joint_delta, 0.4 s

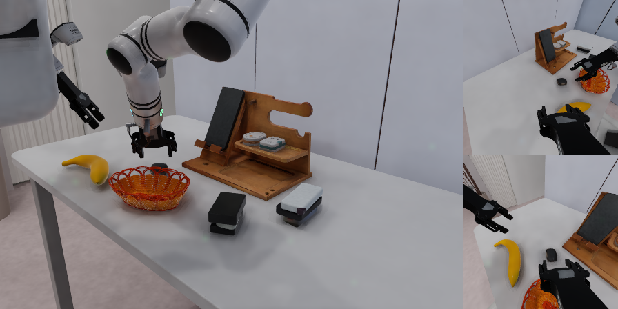R joints 43 106 -155 -94 11 46 52, 323 55 73, 43 48 -77, 75 -66 1, 58. L joints 8 -70 113 112 113 41 -157, 292 252 119, 44 -37 -82, -65 -76 0, 61. Camera -152 -612 371, 69 63 -35, 67 -74 0

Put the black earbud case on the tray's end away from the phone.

R522542496618511419486501 L500500500500500500500501
